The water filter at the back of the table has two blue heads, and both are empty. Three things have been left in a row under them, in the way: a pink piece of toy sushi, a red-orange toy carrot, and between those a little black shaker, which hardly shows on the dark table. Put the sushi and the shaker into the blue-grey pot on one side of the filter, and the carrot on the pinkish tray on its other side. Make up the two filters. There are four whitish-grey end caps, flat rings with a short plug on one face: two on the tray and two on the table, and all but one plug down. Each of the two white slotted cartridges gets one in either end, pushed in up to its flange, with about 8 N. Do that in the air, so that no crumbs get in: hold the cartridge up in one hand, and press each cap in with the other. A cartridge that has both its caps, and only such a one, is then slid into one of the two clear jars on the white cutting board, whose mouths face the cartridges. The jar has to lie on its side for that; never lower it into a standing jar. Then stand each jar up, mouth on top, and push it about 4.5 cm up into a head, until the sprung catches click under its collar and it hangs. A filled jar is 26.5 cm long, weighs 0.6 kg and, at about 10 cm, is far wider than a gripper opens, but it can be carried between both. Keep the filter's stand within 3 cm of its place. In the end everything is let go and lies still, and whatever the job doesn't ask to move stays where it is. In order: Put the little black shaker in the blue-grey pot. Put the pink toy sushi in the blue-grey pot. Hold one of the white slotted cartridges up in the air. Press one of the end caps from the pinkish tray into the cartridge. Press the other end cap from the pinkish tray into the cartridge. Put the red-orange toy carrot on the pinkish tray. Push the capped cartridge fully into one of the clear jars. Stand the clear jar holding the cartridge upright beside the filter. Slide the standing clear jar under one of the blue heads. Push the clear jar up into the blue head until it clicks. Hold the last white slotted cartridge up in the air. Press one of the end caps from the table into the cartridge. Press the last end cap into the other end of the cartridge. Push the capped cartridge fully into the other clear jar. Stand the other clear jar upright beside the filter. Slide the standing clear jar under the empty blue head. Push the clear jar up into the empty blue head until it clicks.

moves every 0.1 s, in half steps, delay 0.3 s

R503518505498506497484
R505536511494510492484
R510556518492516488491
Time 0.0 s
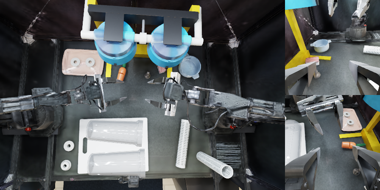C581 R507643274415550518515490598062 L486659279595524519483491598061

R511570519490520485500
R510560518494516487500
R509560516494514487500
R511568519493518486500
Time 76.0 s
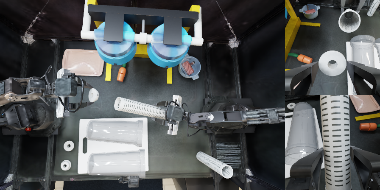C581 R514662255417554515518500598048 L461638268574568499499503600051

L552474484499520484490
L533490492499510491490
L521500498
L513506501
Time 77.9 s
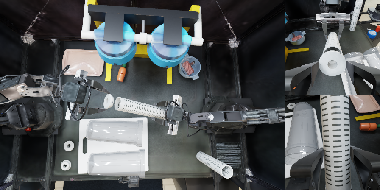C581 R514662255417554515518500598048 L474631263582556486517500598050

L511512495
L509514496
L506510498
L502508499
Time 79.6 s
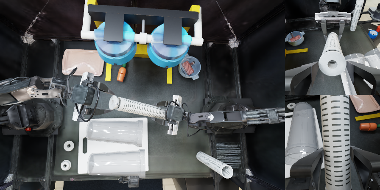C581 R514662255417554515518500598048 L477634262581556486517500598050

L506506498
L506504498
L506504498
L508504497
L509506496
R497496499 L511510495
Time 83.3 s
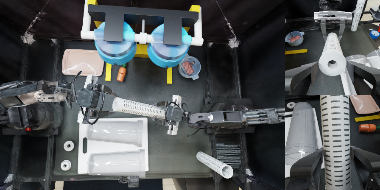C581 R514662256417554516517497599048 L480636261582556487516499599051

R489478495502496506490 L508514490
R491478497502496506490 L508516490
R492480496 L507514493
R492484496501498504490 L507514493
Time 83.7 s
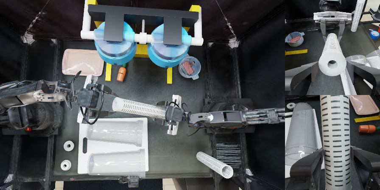C581 R513661256417553516517497599048 L480636261582556487516499599050

R492484496 L507512495
R494486495 L507512495
R494486495 L507512495
R495486496 L507514495
R495486496 L508514494
R495486496 L508514494
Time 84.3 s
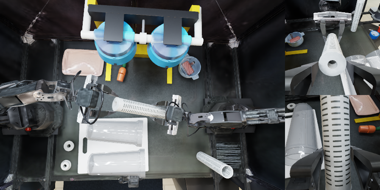C581 R513661256417553516517497599048 L480636261582556487517499599050

R495486496 L508514494
R495486496 L508514494
R495486496 L508514494
R495486496 L508514494
R495486496 L508514494
R495486496 L508514494
R495486496 L508514494
R495486496 L508514494
R495486496 L507514493
R496488498499500503490 L505512494499502503514
R496490498 L505510494499502503511
R497494499 L502508496499500503509
R503506501501500497490 L498498501
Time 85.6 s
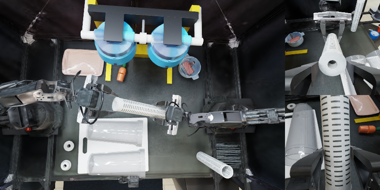C581 R513661256417553516517497599048 L480636261582556487517499599052

R506512501 L494492502
R506510501 L489486502501500497500
R506508501 L472472505
R506508501 L455464509
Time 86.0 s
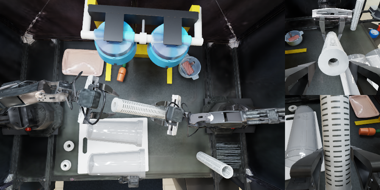C581 R513660255416552515516497599048 L480637260581557486517500598060

R525516490498500494490 L452482518501490504500
R545522477497500488490 L455502523500482510500
R563530461498498482490 L470526520499478513500
R573534455495498479490 L481536518499476513500
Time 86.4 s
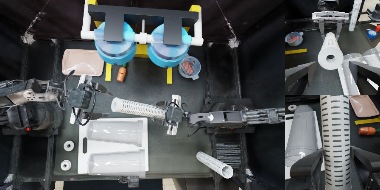C581 R513660256416552515516497599048 L474632261582556487516500599060

R578538454494498477490 L487544513499476513500
R559534469495498482490 L496532508501484509500
R561534468498498482490 L495532511503484508500
R567536464498498479490 L495538513501480509500
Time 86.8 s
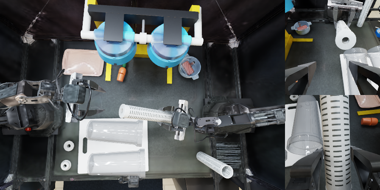C581 R524663249421560514515497599048 L469637264578563498500503600060

R578538454499494477490 L493542515502478511500
R558534468498496482490 L495532511503486508500
R558534472498498482490 L496534512503486508500
R566538469499498481490 L497540514501480509500
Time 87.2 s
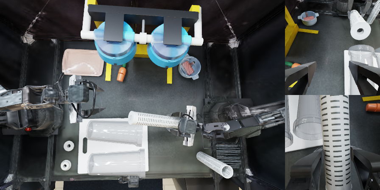C581 R534666242427568511513498599048 L468643266574566507487504599060

R577540457500496478490 L497548514501476512500
R559534469502496482490 L498536508503486508500
R558534472501496480490 L499542516503484508500
R563540471500498476490 L500550522501476509500
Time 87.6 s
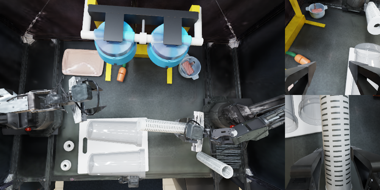C581 R543669236433574508511499599048 L466649268570570515474505596060

R565542468500498476490 L502552521501476512500
R554548473501496470490 L504562524499474513500
R542554481500498464490 L506572530499470513500
R525544490501500473490 L507554524500478510500
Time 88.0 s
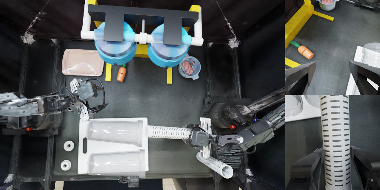C581 R553673230441581505509500600048 L466657271563574524460505592060

R506540498500502471490 L510556525500480510500
R493546500501500466490 L513562530498474511500
R491540504500504471490 L512554528498478508500
R492534503499506477490 L515552533500476507500
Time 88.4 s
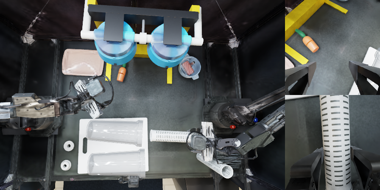C581 R558680226456590503506499600048 L467667275554578531445505583060

R494530499498502479490 L520556537497472507500
R494524502500502483490 L519550538499476506500
R498518504499504488490 L521548544499472506500
R501510502500502493490 L522550553499466506500
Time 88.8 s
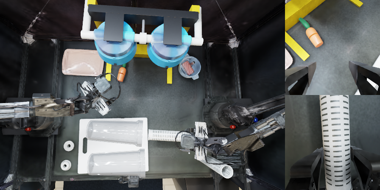C581 R556685226470595503506499600048 L469679279543583537431504573060

R504508502 L515536543501474504500
R505508504 L515528550501472504500
R505508504 L516524555498468504500
R505508504 L512518550499474503500
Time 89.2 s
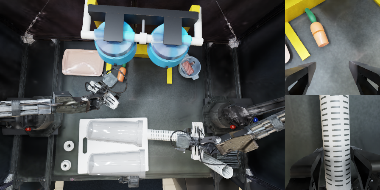C581 R555687226474596502507500600048 L471689286533585541419502559060

R503508505 L508510548498476501500
R502506503 L512504543500478500500
R501504502 L511502544500478500500
R503502501 L507500539500480500500
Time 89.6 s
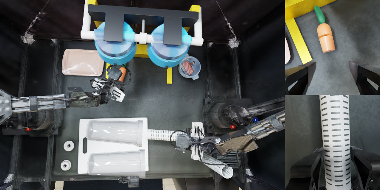C581 R555687226475597503507499600048 L474693292524586544411501546060

R503502501 L505498533500486500500
L505498528500488500500
L505498525502488499500
L505496525502488499500
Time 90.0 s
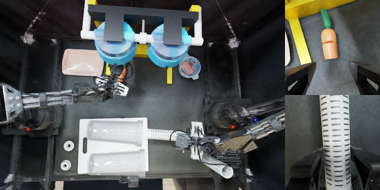C581 R555687227475597503507499600048 L475695298518587545407501536060

L506494527502488499500
L505494525502490499500
L502494521502494499500
L501492516
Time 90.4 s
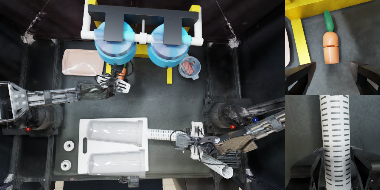C581 R555687227475597503507499600048 L476696300515588546405501530060

L503490512
L502490511
L502490511
L502490511
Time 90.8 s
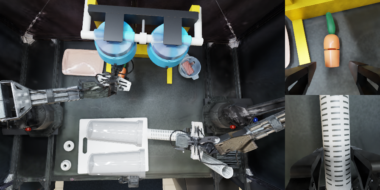C581 R555687227475597503507499600048 L476696302514588546404501528060

L501492509
L499494506
L501496504
L501496502
L500496500
hold
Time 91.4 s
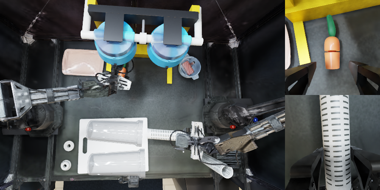C581 R555687227475597503507499600048 L476696303514587547404501527060

hold
R484504501 L502510506
R468508503499500503490 L503520512
R442514504499500506490 L506540520
R421514501498502508490 L507556524
R438506499500502507490 L505542518
R436506498500500507490 L504538517
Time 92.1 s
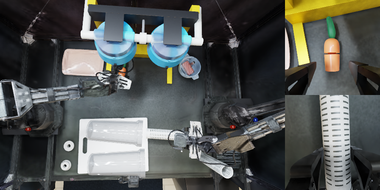C581 R552690227475597503507498600048 L476698305515587547404501527060

R427510499498500508490 L507540517500498500500
R438506501498500508490 L505532511
R435506504497502507490 L502526511
R422508500499500506490 L504524509
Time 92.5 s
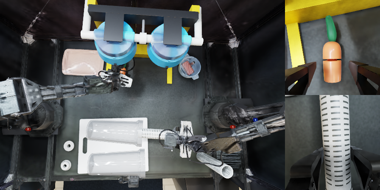C581 R542693227473596504507498600048 L477704308514587547404502527060

R437504500497500507490 L502520506
R432502500497502507490 L501514504
R422504500499500506490 L498510501
R437500500499502506490 L500508500
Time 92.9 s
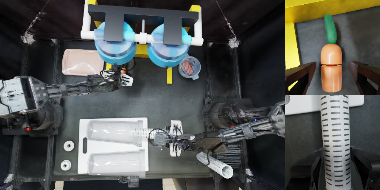C581 R532695228471596504507498600048 L478708310514587547404502526060

R435502501497502507490 L499508498499500503461
R422506500498500508490 L500508500499500503461
R418506501498502508490 L500504500498500501474
R425506503498502508490 L499504498498500501485
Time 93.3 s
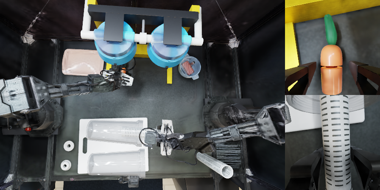C581 R522697229470595504507498600048 L478708310514587547404501526047

R441502502498500508490 L499504498498500501485
R452502501498500508490 L499502498500500500485
R467496501498500508490
R477492499499500506490
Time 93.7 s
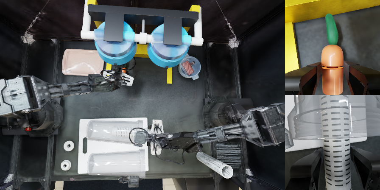C581 R511700229467594504507498600048 L478708310514587547403501526037

R484490501 L495492493
R487490499 L496482491
R490488500 L495476486
R490488500 L497472485
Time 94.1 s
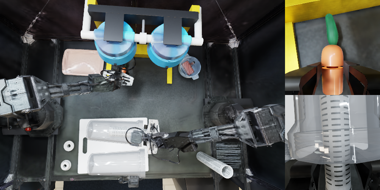C581 R508701229466594504507498600048 L478708310514587547403501526037

R490490500 L501468484
R493492500 L501470484
R496494501 L503470486
R497496499 L501472484
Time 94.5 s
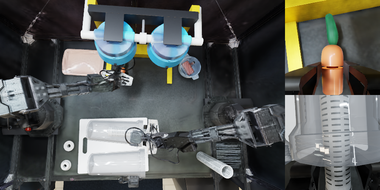C581 R507701229465594504507498600048 L477706309513587547403501525037

R499496498 L501478487
R499496498 L502482489
R499496498 L502486492
R499496498 L502486492
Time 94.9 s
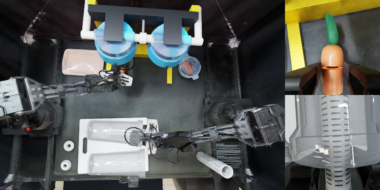C581 R507701229465594504507499600048 L477704308513587547403501525037

R499496498 L503486493
L503486493
L503490493
L502494496
hold
